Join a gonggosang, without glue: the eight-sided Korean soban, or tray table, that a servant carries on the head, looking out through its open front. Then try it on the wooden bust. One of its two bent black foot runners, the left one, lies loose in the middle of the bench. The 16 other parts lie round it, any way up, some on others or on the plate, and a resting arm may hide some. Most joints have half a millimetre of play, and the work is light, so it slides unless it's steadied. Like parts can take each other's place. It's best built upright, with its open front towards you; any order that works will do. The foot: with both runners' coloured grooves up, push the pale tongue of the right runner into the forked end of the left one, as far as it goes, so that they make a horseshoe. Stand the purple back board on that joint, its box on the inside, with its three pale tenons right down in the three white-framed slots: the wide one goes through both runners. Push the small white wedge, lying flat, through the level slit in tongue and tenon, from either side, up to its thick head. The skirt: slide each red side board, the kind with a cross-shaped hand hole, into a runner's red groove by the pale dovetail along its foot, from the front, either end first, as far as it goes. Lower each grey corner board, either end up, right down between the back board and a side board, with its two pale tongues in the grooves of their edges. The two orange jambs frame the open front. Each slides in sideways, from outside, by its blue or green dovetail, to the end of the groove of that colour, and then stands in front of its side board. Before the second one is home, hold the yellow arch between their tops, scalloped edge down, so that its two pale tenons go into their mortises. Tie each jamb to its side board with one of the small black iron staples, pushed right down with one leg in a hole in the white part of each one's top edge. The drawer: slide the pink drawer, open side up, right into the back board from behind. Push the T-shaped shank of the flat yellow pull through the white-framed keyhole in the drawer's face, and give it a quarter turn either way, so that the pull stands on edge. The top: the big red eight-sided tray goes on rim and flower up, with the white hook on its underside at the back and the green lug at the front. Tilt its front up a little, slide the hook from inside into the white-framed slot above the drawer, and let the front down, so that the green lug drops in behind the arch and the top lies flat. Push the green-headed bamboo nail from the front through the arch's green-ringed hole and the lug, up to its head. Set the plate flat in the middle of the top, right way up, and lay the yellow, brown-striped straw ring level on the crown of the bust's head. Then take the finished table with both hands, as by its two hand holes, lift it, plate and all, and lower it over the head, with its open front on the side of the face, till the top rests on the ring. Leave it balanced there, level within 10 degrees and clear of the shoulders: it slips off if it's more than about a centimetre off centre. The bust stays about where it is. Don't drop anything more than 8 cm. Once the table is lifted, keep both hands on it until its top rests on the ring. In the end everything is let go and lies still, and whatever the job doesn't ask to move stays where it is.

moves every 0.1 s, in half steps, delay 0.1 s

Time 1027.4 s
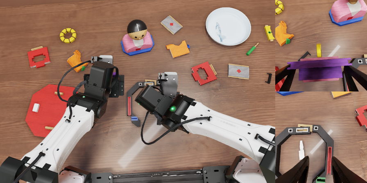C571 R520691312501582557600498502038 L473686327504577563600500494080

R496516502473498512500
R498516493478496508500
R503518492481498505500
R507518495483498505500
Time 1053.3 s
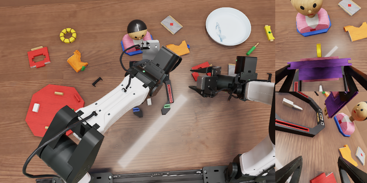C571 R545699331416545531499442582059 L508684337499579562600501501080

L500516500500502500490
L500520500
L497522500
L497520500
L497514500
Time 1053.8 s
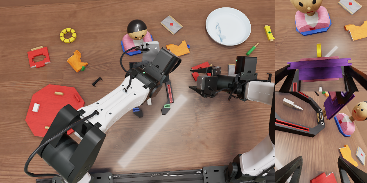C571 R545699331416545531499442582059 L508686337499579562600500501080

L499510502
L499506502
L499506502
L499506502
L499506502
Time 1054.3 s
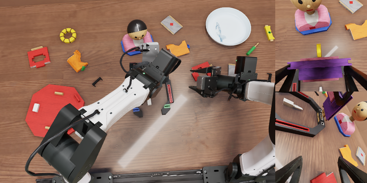C571 R545699331416545531499442582059 L508687337499579562600500501080

L500506500
L501504498
hold
hold
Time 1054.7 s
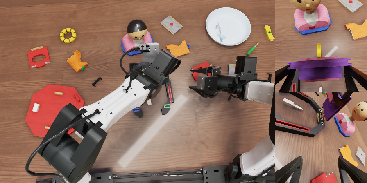C571 R545699331416545531499442582059 L508687337499579562600501500080

hold
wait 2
L499502502501502498490
L498504503
L497506500
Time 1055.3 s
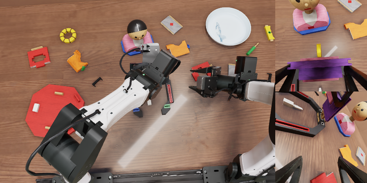C571 R545699331416545531499442582059 L509688337500578562600500500080

L496506502
L496508502
L496510502
L494510501
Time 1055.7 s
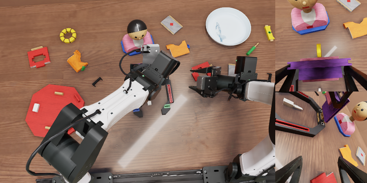C571 R545699331416545531499442582059 L509689337502578563600499498080

L494508501
L493508499
L494508501
L493508499
L494508501
L494508501
L494508501
L494508501
L494502501
L493496499
L493490499
L493486499
L494486501
L495484503
L495484503
L495484503
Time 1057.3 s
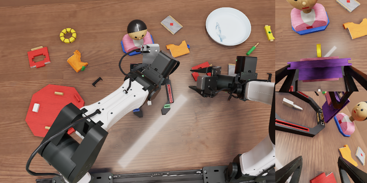C571 R545699331416545531499442581059 L509689337502578563600499498080

L495484503
L495484503
L498484503
L500484503
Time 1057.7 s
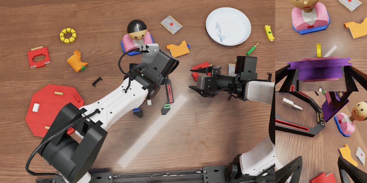C571 R546699331416545531499442581059 L508689337501579562600499499080

L508480506507500498490
L508480506
L508480506
L508482506
L508482506
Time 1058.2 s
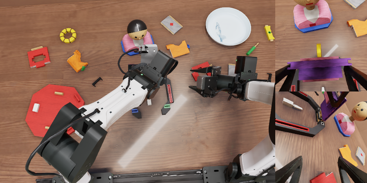C571 R546699331416545531499442581059 L507689337500580560600501499080

L506484505
L505486504
L503488502
L503490502
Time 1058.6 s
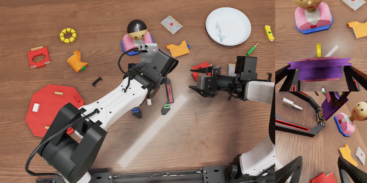C571 R546699331416545531499442581059 L507688337499579561600501500080

L503494502
hold
hold
hold
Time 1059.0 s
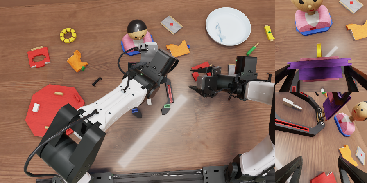C571 R546699331416545531499442581059 L507687338500578562600500500080

L504502498497498500490
L508504496497496500490
L509506495496492502490
L506516489493488505490
L502522491493490505490
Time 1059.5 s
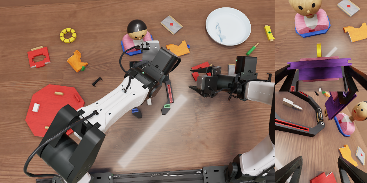C571 R546699331416545531499442581059 L509684338500577563600500501080

L498530493493492505490
L493536492492494507490
L495538491491496505490
L495538491491498505490
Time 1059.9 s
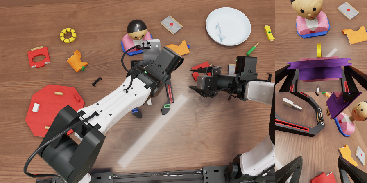C571 R546699331416545531499442581059 L509683338498577564600499504080

L496540489491498505490
L496534492491498505490
L496524492495498503490
L498510496
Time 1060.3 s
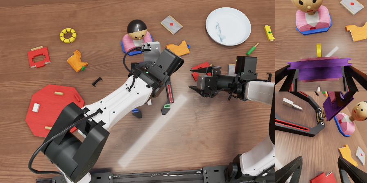C571 R546699331416545531499442581059 L509687337496579562600501505080

hold
hold
hold
hold
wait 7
